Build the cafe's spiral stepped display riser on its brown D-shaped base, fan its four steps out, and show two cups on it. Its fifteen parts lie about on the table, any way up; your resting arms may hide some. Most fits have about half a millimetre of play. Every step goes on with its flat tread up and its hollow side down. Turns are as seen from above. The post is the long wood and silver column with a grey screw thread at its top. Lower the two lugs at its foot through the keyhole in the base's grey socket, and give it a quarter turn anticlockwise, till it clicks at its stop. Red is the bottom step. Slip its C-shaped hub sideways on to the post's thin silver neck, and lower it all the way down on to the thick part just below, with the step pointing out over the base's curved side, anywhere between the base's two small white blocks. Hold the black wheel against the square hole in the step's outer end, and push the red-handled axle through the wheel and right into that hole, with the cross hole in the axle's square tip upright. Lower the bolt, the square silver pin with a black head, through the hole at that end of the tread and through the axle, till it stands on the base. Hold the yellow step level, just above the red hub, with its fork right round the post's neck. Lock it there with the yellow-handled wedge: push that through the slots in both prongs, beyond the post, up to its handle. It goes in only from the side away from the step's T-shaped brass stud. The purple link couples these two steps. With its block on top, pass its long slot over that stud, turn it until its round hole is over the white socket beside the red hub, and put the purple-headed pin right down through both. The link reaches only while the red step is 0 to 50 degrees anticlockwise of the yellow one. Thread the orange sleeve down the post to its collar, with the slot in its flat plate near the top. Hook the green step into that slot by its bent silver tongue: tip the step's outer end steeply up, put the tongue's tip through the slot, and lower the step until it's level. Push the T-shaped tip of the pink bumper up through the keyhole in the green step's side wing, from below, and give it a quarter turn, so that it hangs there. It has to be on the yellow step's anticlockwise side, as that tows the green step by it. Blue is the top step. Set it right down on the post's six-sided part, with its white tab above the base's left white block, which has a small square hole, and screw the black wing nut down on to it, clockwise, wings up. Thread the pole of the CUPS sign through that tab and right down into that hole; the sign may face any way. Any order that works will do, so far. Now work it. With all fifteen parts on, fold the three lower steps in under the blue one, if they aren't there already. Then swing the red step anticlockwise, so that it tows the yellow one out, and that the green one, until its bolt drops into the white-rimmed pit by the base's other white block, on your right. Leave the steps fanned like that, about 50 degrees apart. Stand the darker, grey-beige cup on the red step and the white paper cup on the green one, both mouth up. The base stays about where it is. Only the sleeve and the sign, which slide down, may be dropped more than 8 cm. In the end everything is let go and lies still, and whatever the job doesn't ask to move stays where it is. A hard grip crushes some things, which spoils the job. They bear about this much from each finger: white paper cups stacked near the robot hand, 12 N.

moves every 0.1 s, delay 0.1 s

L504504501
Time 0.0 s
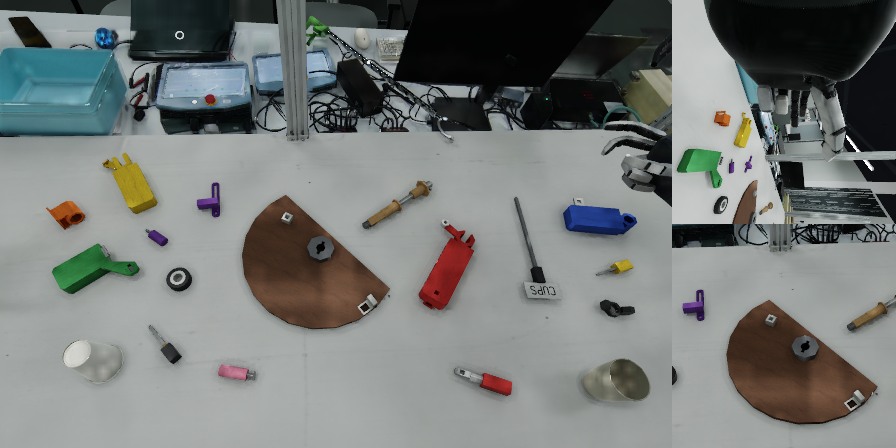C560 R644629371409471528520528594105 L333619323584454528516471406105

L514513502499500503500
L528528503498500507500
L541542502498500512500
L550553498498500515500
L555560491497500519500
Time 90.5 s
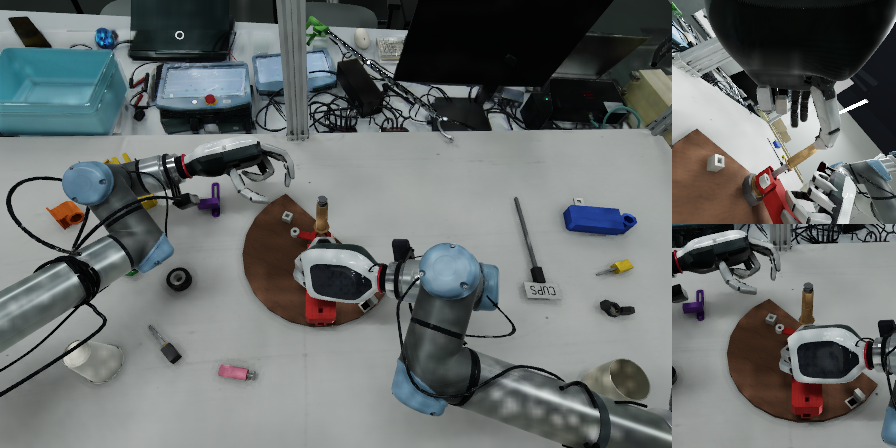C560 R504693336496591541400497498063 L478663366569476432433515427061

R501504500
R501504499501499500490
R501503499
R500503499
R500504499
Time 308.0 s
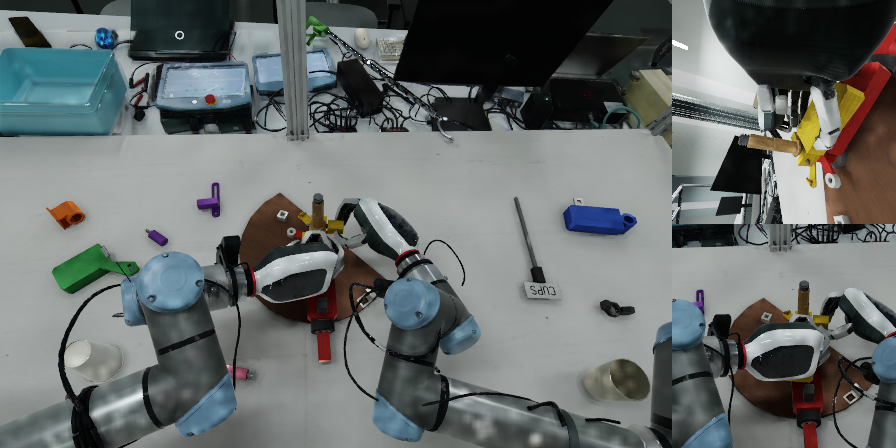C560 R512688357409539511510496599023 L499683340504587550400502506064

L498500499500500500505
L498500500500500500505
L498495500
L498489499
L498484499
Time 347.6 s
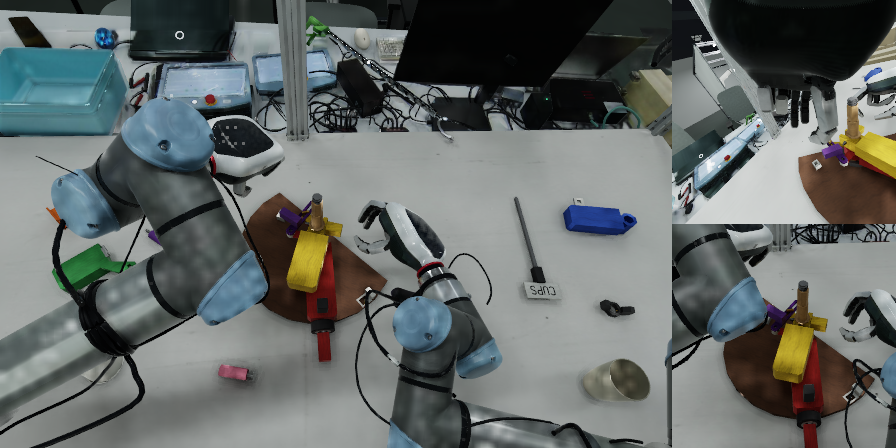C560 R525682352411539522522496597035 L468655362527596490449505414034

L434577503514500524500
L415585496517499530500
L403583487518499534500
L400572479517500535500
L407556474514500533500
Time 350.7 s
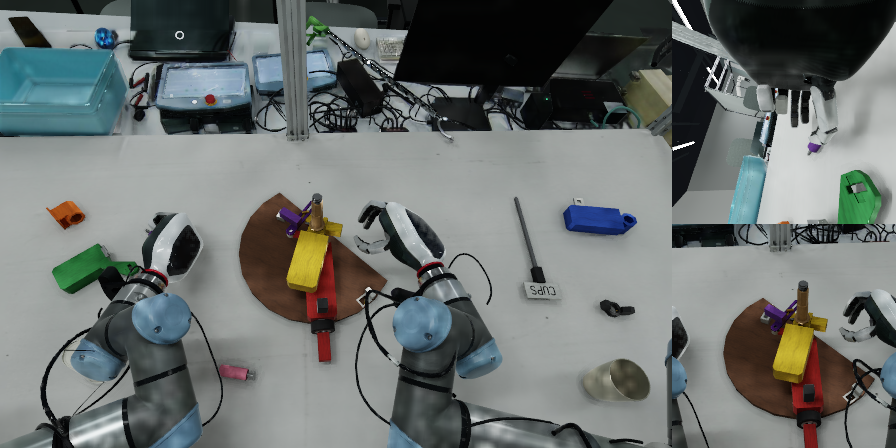C560 R525682352411539522522496597035 L408703355458587526447500415034

L498503501
L498503501
L498503501
L498502500
L498502500
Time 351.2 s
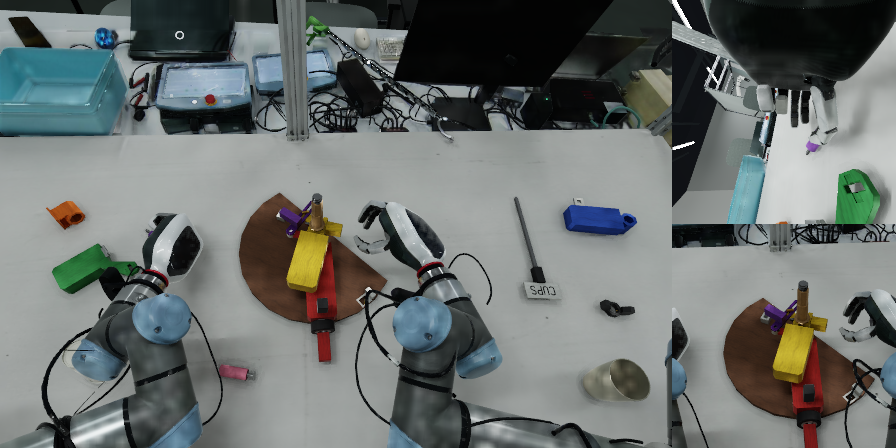C560 R525682352411539522522496597035 L408704355458587526447500415034

L498503501
L498502501
L498502501
L499501501
L499502501
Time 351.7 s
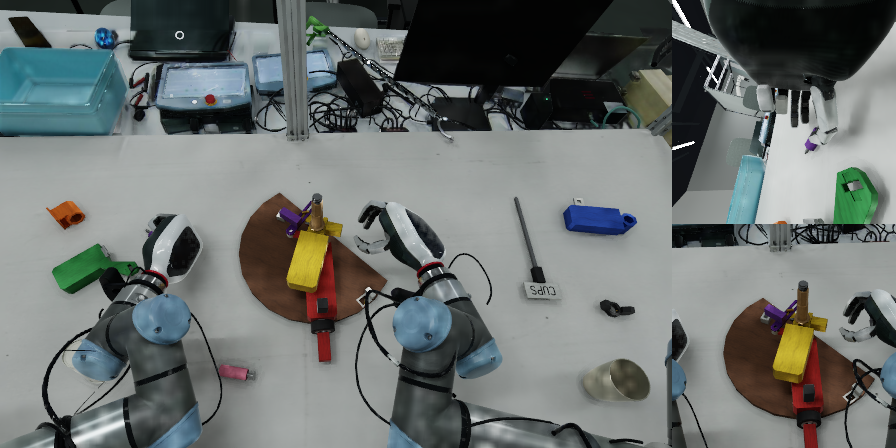C560 R525682352411539522522496597035 L407705355458587526447500415034

L498503501
L498503501
L498502501
L498502500
L498502500
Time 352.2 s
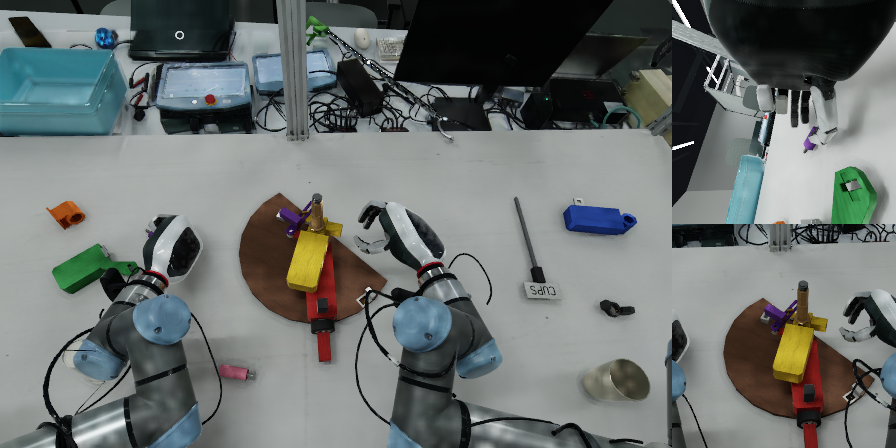C560 R525682352411539522522496597035 L407706355458587526447500415035

L498503501
L498503501
L498502501
L499502501
L498502501
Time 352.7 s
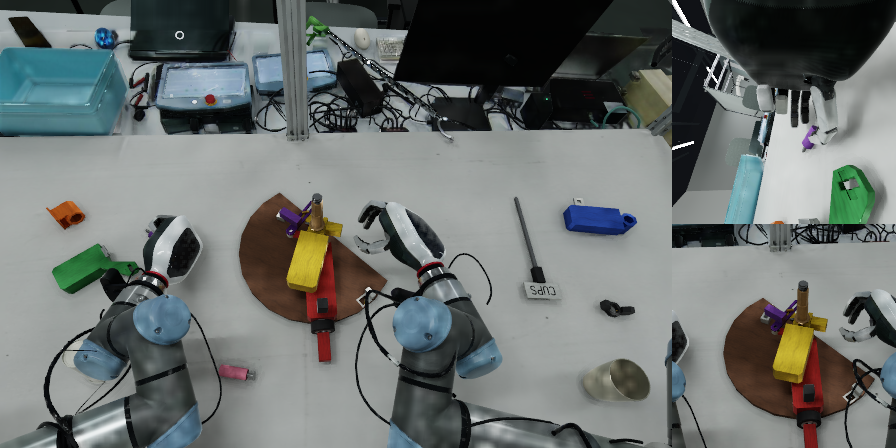C560 R525682352411539522522496597035 L407707355458587526447500415035

L498503501
L499502501
L498503501
L498502501
L498502501
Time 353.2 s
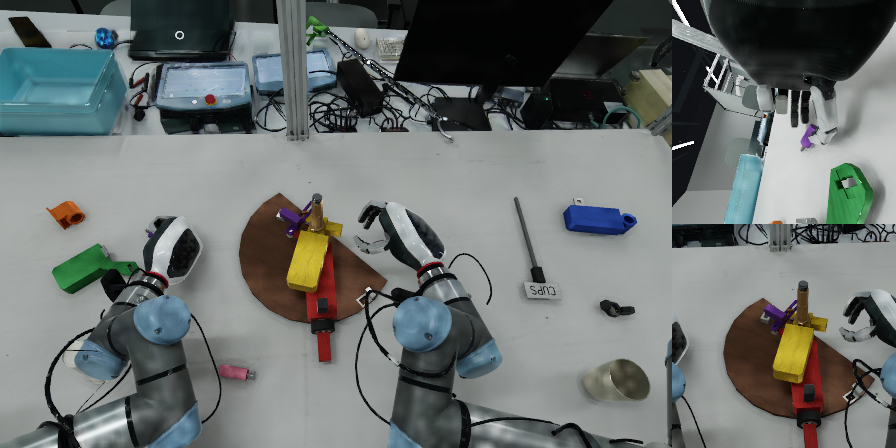C560 R525682352411539522522496597035 L406708356458587526447500415035

L498502500
L498503500
L498503501500500501491
L498503501500500501491
L498502501
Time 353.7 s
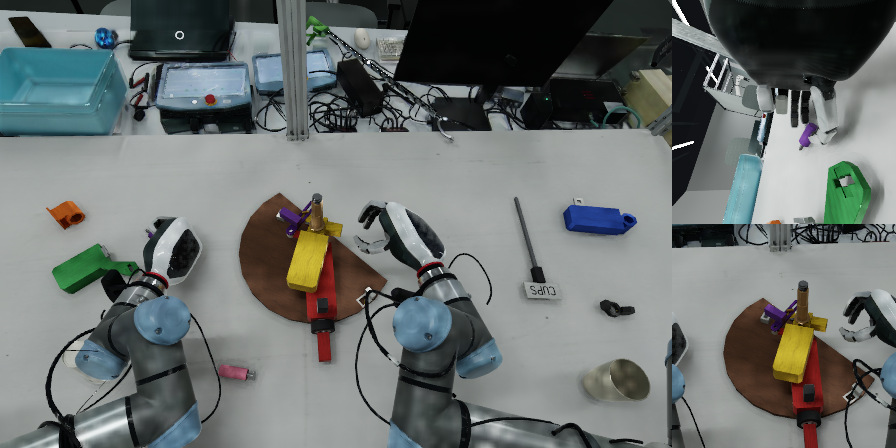C560 R525682352411539522522496597035 L406709356458587526447500415034

L499501501
L498502501
L498502501
hold
hold
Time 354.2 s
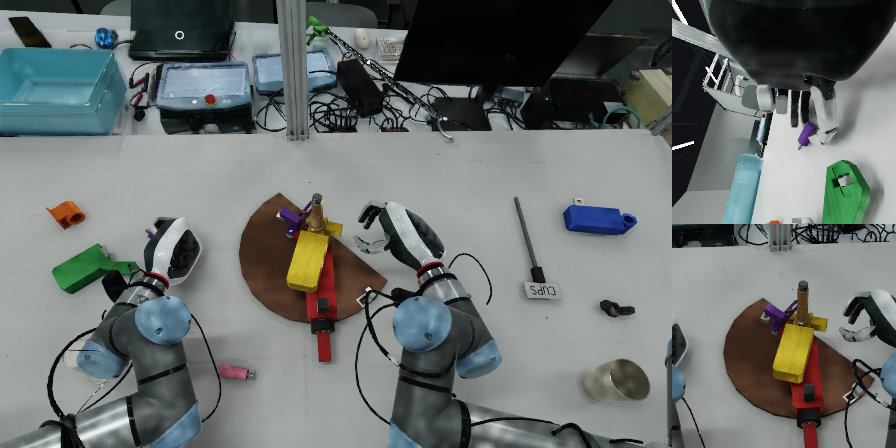C560 R525682352411539522522496597035 L406710356457587526447499415033

hold
hold
L499500500500500500471
L499500500500500500471
L499500500500500500484
L499499500500500500484
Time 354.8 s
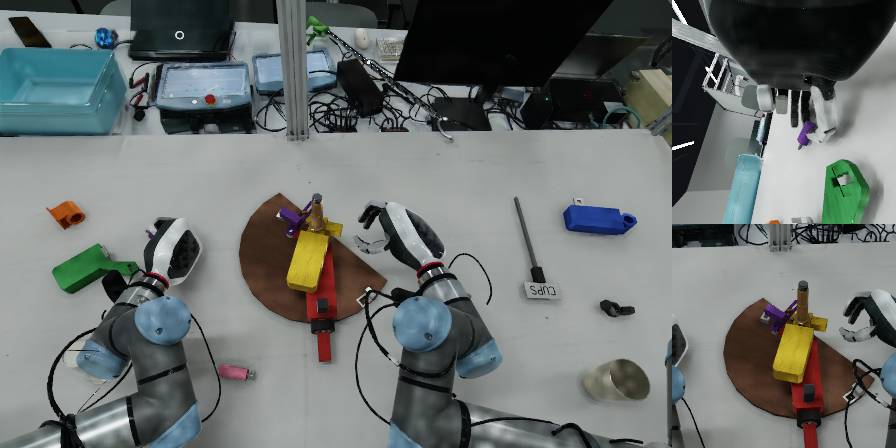C560 R525682352411539522522496597035 L405710356457587526447499415021

L499499500500500500484
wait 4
R505501500
R519503501499499501500
R541505502498499502500
R562505502496499504500
R579503499495499505500
R592498495494499507500
R601491489494498507500
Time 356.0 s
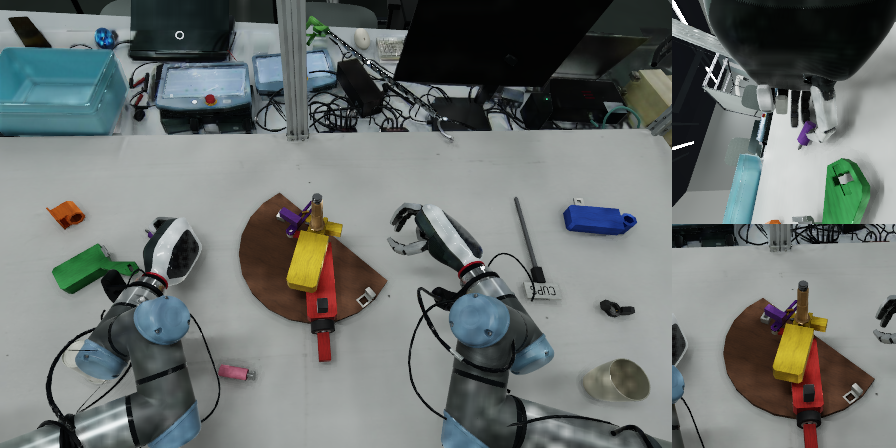C560 R548684352408536519521502598035 L405710356457587526447499415021

R603482482494499507500
R601474474493498507500
R595467468493499507500
R587462463493499507500
R575460461494499506500
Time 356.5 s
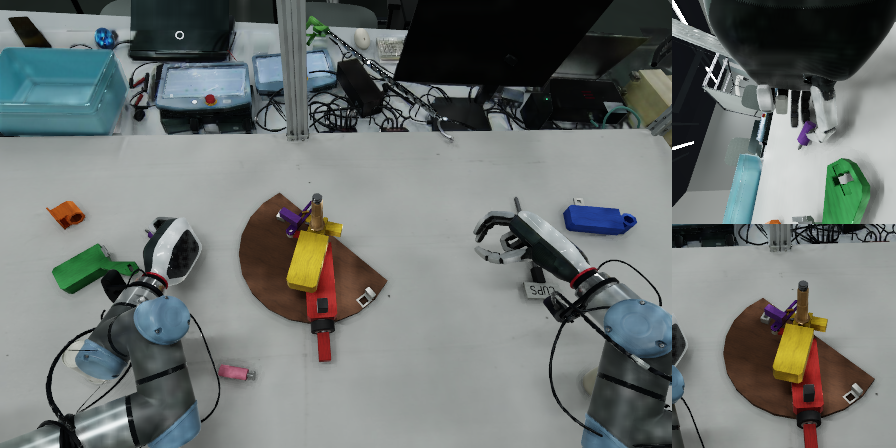C560 R592674342405527513518514597036 L405710356457587526447499415021

R561461462494499506500
R548465466495499505500
R533472473496500504500
R520482482
R508492492
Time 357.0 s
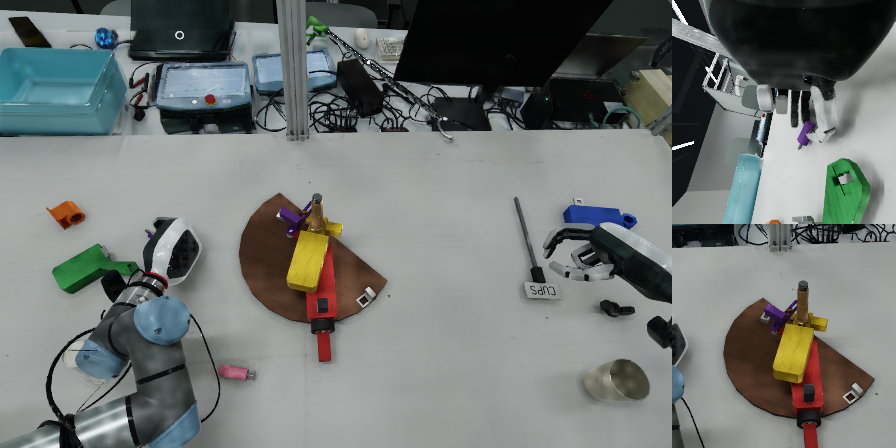C560 R616658327403520510515523596036 L405710356457587526447499415021

R502497498
hold
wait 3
L500485500
L500471500
L504460497500497494490
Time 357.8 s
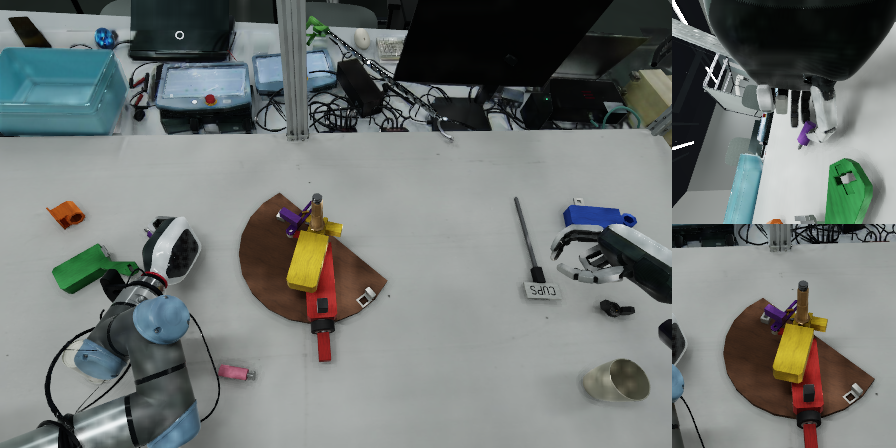C560 R617657326403520510515523596036 L405707356457586526447499415021

L508462493499494489490
L512468489499490483490
L512473488499489482490
L514478488499489480490
L515479487499490481490
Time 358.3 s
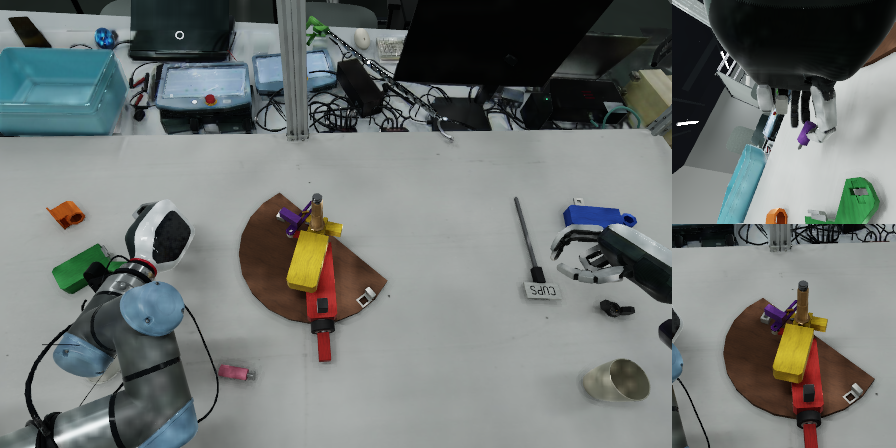C560 R617657326403520511515523596036 L408692352472594521458508410021

L515479487499489481490
L515478488499489481490
L516479487498489480490
L516479487498490480490
L514478487499489480490
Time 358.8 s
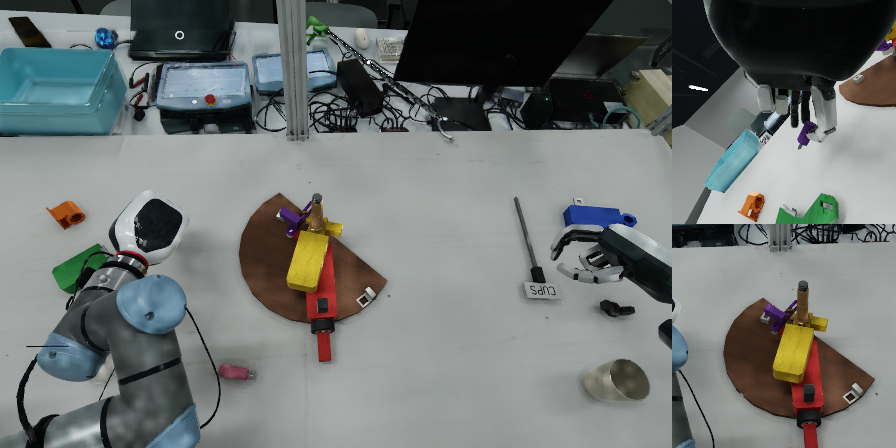C560 R617657326403520510515523596036 L414683347498599517478516404021

L514478488499489481490
L514478488499489481490
L516479487499489481490
L515478487499489480490
L515478487499489480490
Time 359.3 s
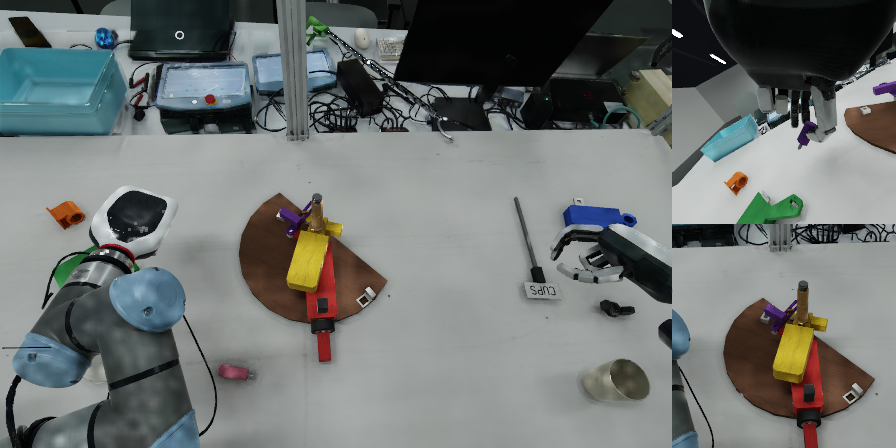C560 R617657326403520510515523596036 L420672341525595517500518402021

L516478486498490480490
L515479487498490481490
L511487491499493488490
L505495496500497495490
L502501499
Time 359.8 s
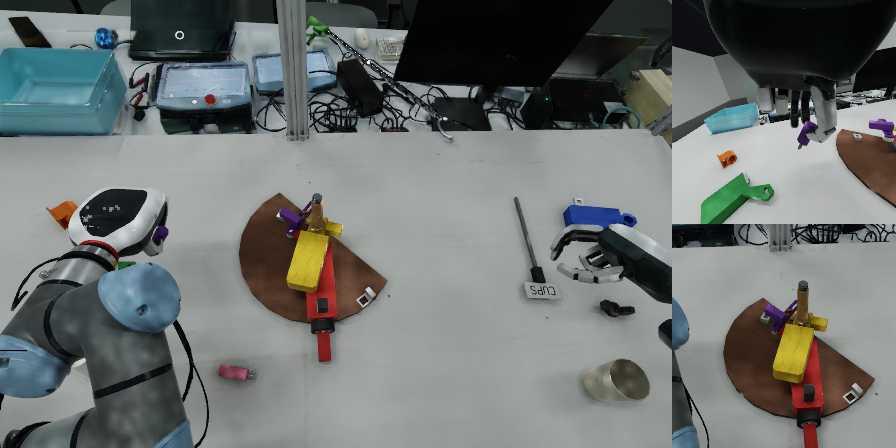C560 R617657326403520510515523596036 L425664337546587521519514403021

L502501499
L502501499
L502501499
L502501499
L502501499
L506502501500499498490
L519506507500497495490
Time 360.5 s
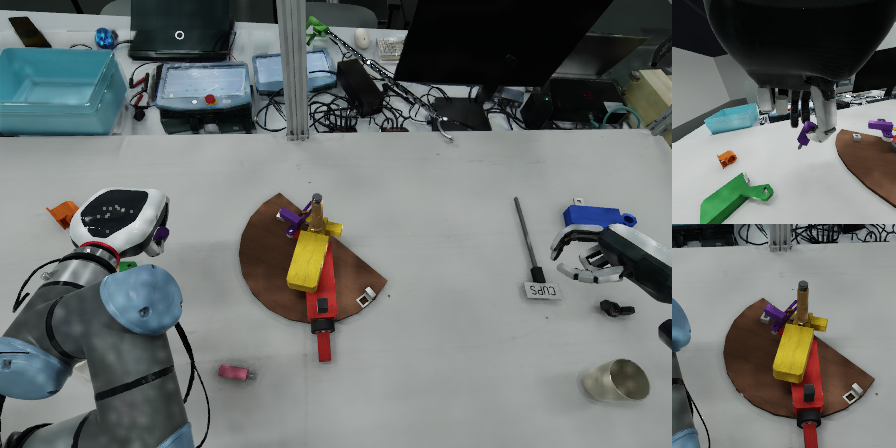C560 R617657326403520510515523596036 L425664336546587521518514403021

L538511515501494490490
L557515522501491486490
L570516527502489482490
L578513529502487480490
L581509529503487479490
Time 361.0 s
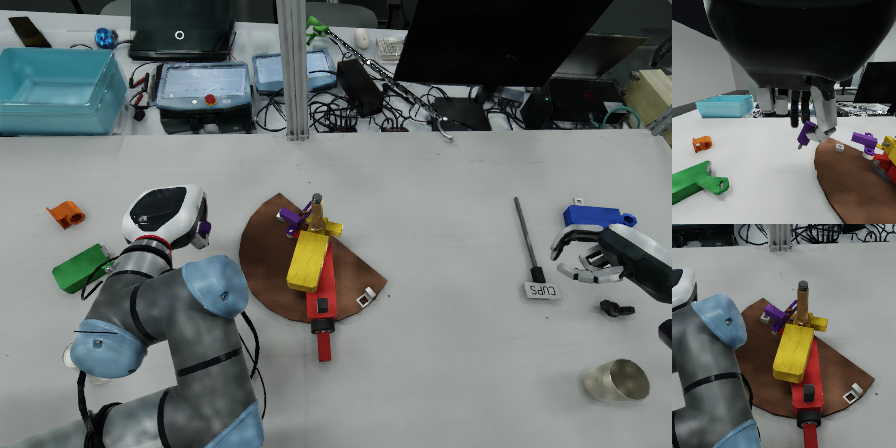C560 R617657326403520510515523596036 L446670344558576528532510406021

L579503527503487479490
L573499524504488480490
L562495520504490482490
L548494514503492486490
L529495509502495491490
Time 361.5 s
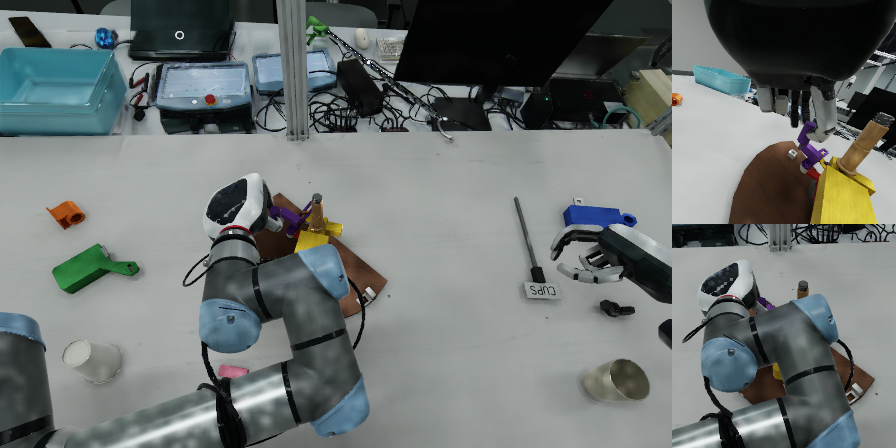C560 R617657326403520510515523596036 L479671355572554543551502414021

L513498504501497496490
L503499501
hold
hold
hold
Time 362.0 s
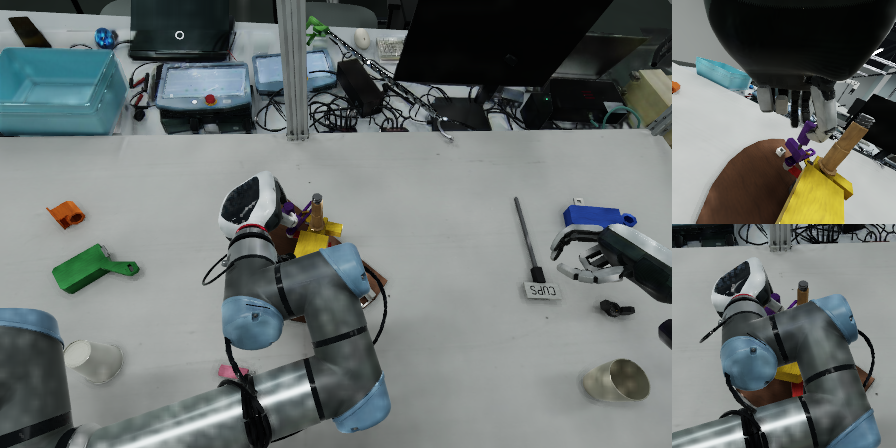C560 R617657326403520510515523596036 L484670357573550547554500416021

hold
L500503500
L500506500
L500508501
L500507501
L499506500
L500506500
L499505500
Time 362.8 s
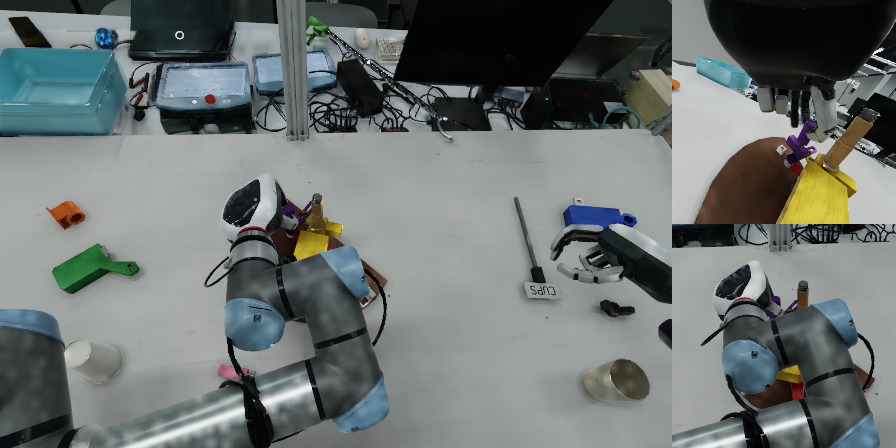C560 R617657326403520510515523596036 L484672357573550547554500416021

L499505500
L499504500
L499505500
L499505500
L499505500
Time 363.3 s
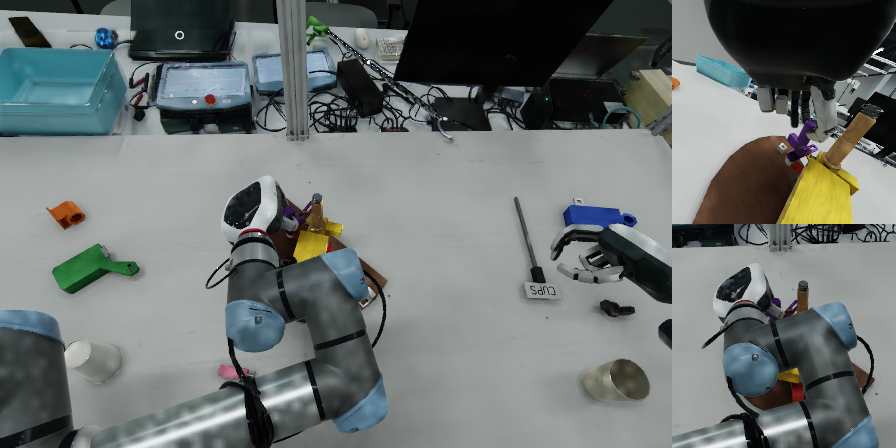C560 R617657326403520510515523596036 L484674357573550547554500416021

L499504500
L499504500
L499504500
L499505500
L499504500
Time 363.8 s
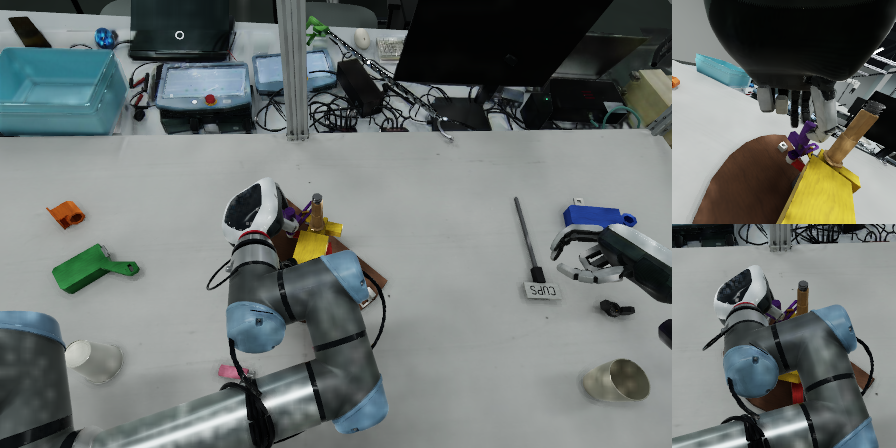C560 R617657326403520510515523596036 L484675357573550547554500416021

L499504500
L499504500
L499504500
L499504500
L498503500
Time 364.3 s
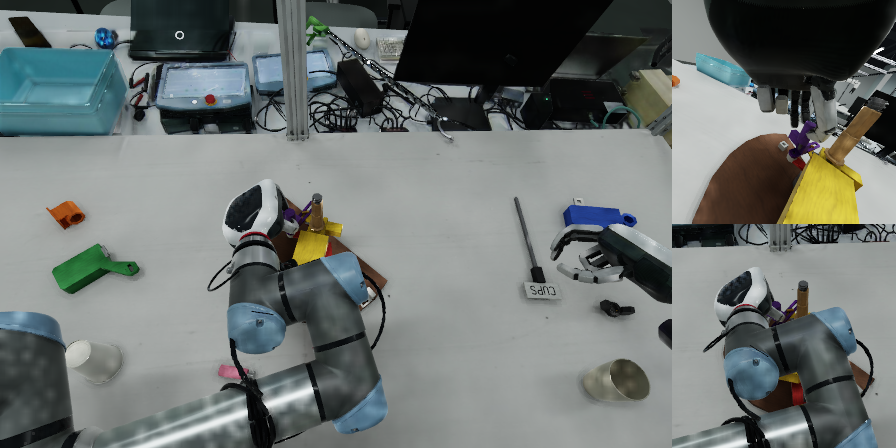C560 R617657326403520510515523596036 L484676357573550547554500416021

L498502500
L499502500
L499501500
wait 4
L500501500500500501490
L500502500500501502490
L500503500
L501502500500501502490
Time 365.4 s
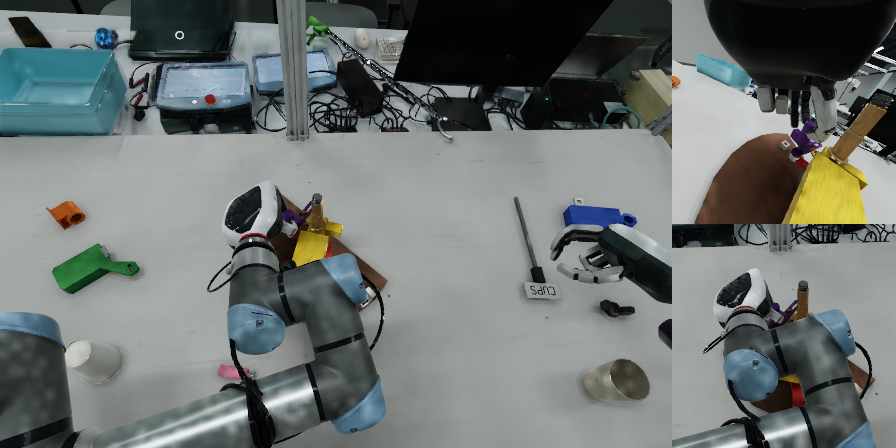C560 R617657326403520510515523596036 L484678357573551546554501416021

L500502499
L500503499500500503490
L500502499
L500502499
L500501500
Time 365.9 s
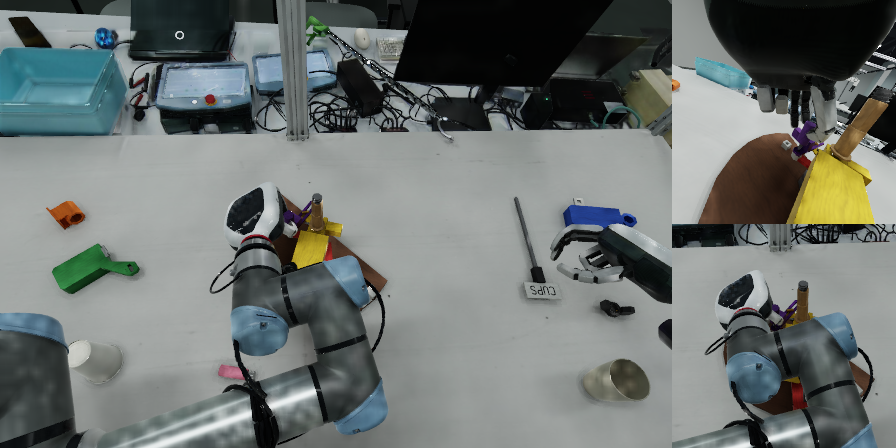C560 R617657326403520510515523596036 L483679356571553546553502415021

L500502500
L500503500
L500503500
L500503500
L500502500
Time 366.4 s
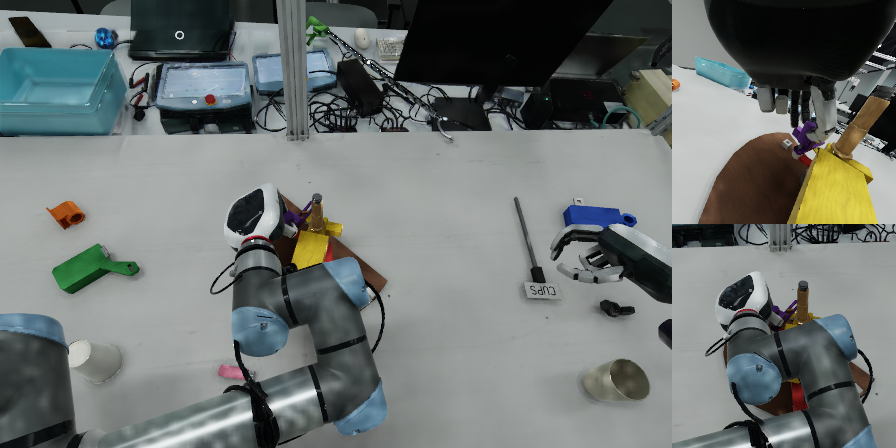C560 R617657326403520510515523596036 L483680356571553546553502415021

L500502500
L500502500
L500502500
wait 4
L501502500
L501502499
L501503499
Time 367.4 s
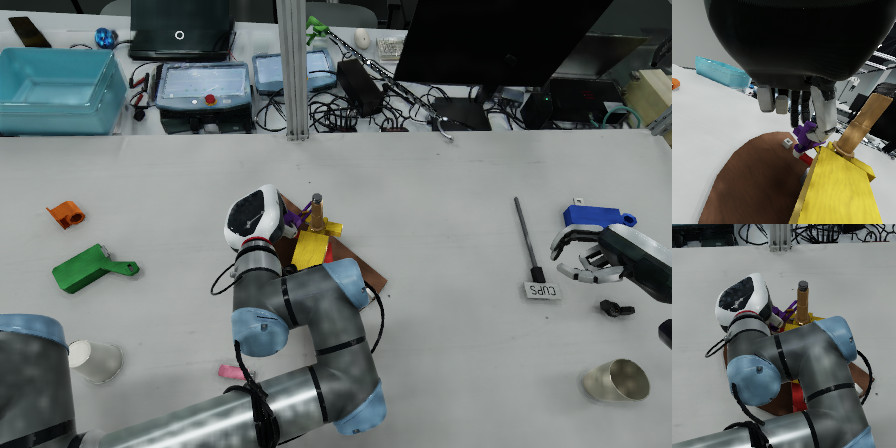C560 R617657326403520510515523596036 L483681356571553546553502415021

L501502499
L501502500
L501502500
L500502500
L500503500
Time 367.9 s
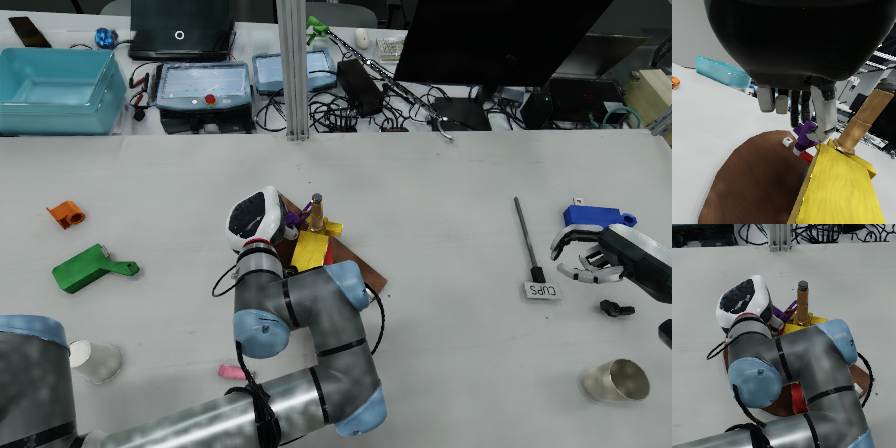C560 R617657326403520510515523596036 L484682356571553546553502415021

L500503500
L500503500
L500502500
hold
hold
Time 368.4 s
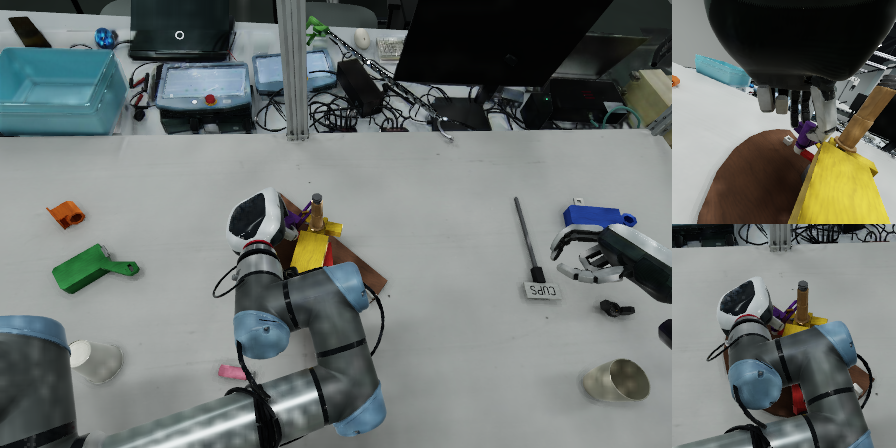C560 R617657326403520510515523596036 L484683356571553546553502415021

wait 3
L500500500500500501514
L500500500500500501511
L500500500500500501510
hold
hold
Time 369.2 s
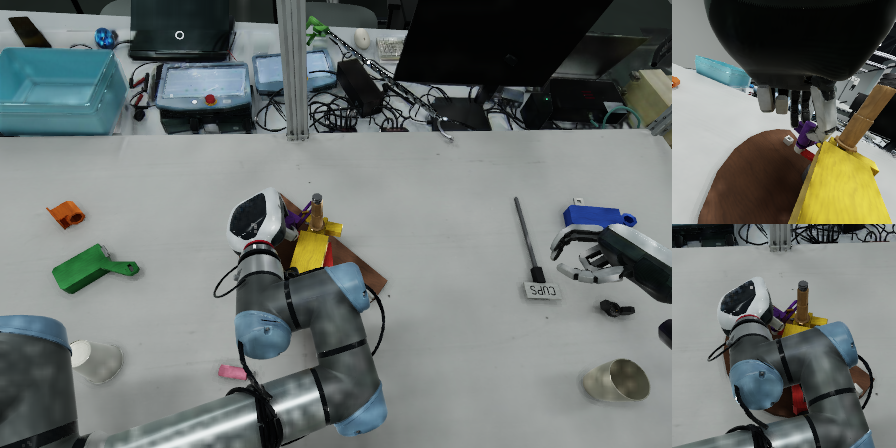C560 R617657326403520510515523596036 L484683356571553546553503415021

hold
L499500499500500500512
L498499499500500500512
L490493493500500500508
L482487489
L476483485
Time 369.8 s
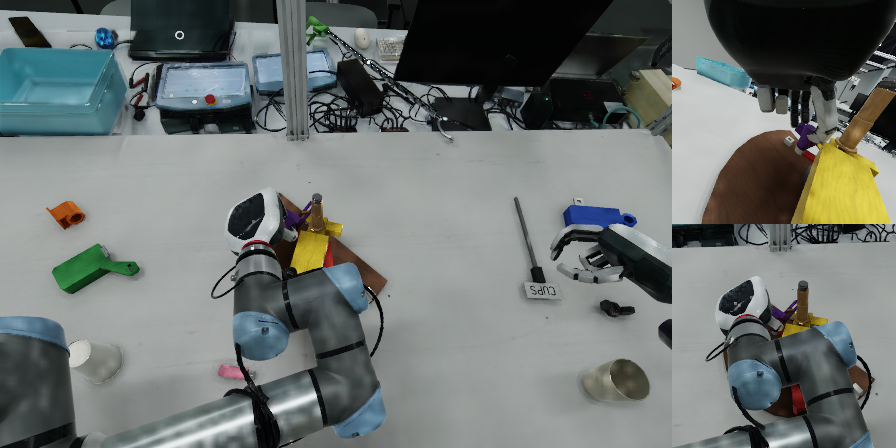C560 R617657326403520510515523596036 L482682355571554546553503415028

L476484485
L476484484
L476484485
L484490490
L493496496
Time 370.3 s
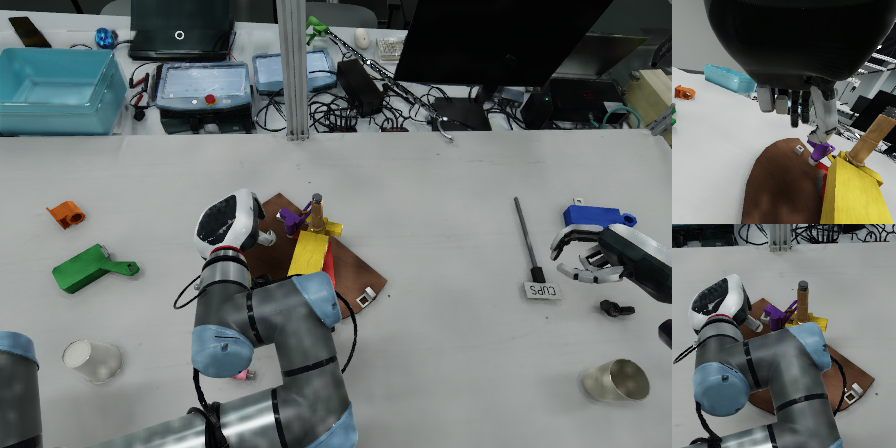C560 R617657326403520510515523596036 L472674348571554546553503415028

hold
hold
hold
L495489508498507499514
L490477516496514498514
L485467523494519498519
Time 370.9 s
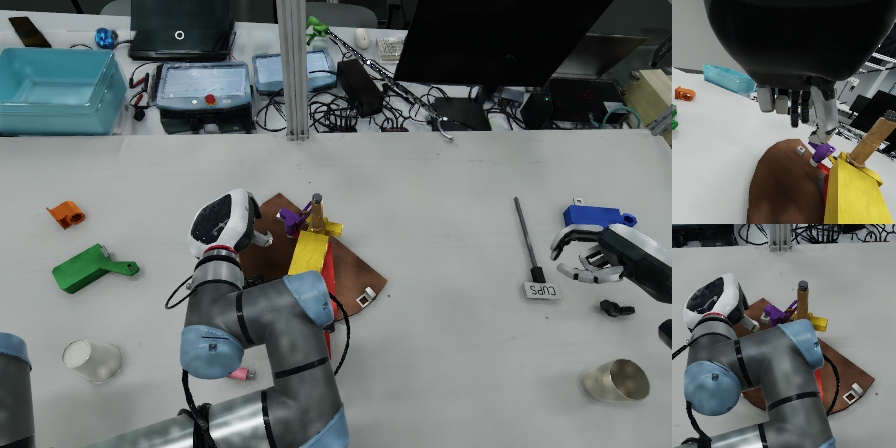C560 R617657326403520510515523596036 L470672349573554542549501413035

L484467524494519499514
L485467523494518499519
L484466524494519498514
L485467523494518498519
L484466524494519498515
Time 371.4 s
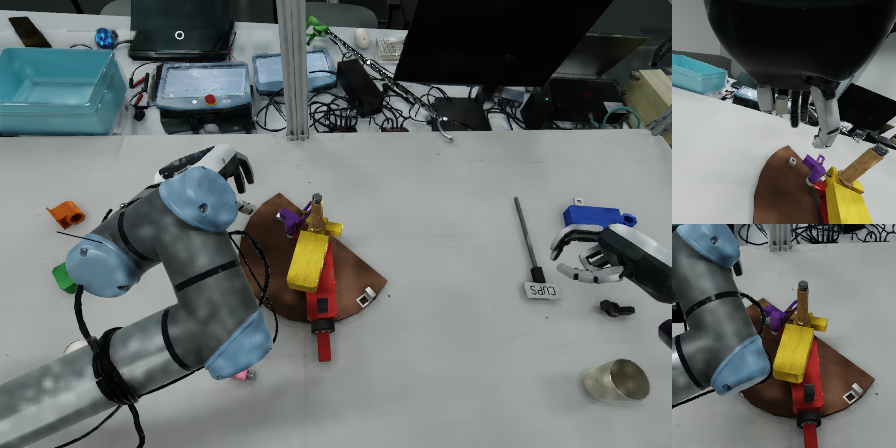C560 R617657326403520510515523596036 L464657359583554513522491403058

L485467523495518499510
L484466524495519498505
L484467523494518499500
L485465524494519498500
L491477516496512499500
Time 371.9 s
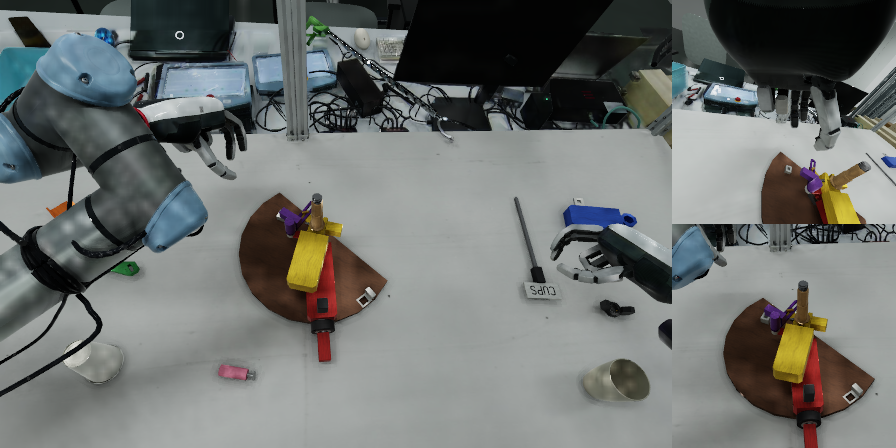C560 R617657326403520510515523596036 L458643369584552484492481402066

L495489508499505499500
hold
hold
hold
hold
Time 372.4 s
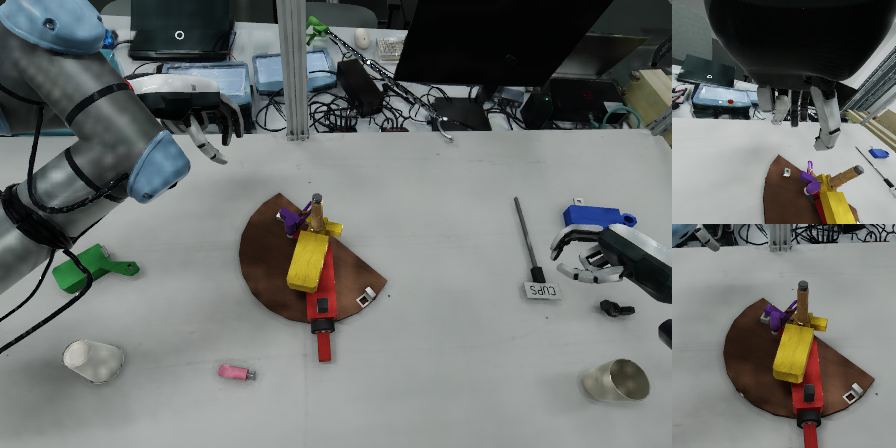C560 R617657326403520510515523596036 L456639372583551477485480403066

L499502500
L496505505500502500500
L490509511501503500500
L481514519501505501500
L472518524502505501500
L465523528502507501500
L457526530503508501500
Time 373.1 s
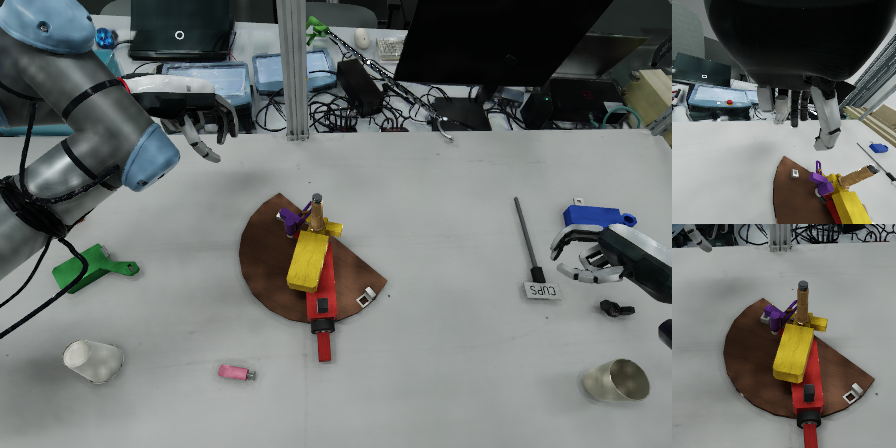C560 R617657326403520510515523596036 L450645378581552472479480404066

L448529531503509501500
L439531530504510501500
L430533527504510502500
L422533524504511502500
L415533519505511503500
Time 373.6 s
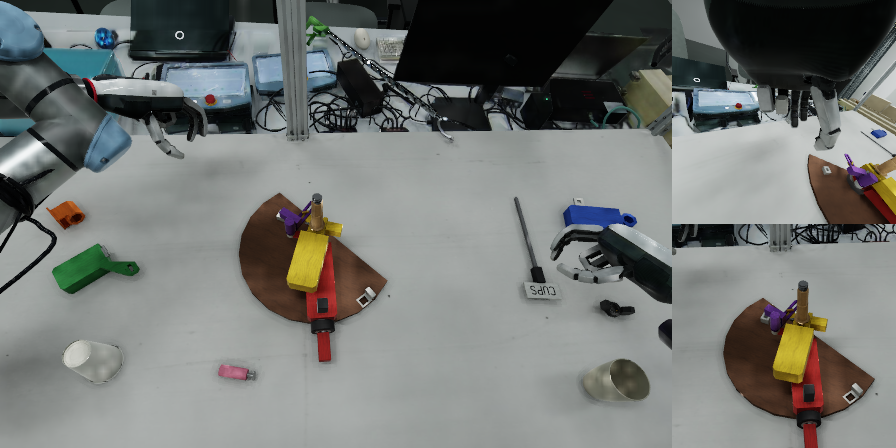C560 R617657326403520510515523596036 L426659390575555462465485408066

L409533513505512503500
L405533506506512504500
L403532500505512504500
L403530493505511504500
L405528488505511504500
